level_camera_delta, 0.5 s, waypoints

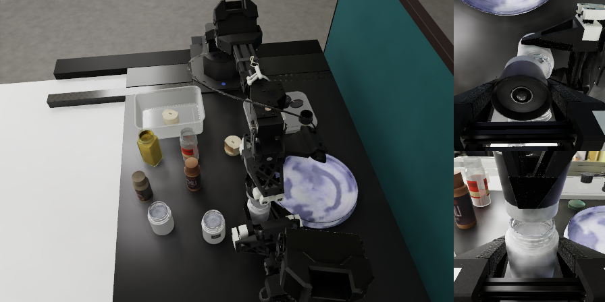R 71 747 393, -21 11 97, 98 -2 21, 48. L 68 679 401, -1 100 1, 22 1 -97, 52. Camera 815, 0 81 59, 100 0 0

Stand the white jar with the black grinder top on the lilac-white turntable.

R497517509499499501457 L500515496499500500460
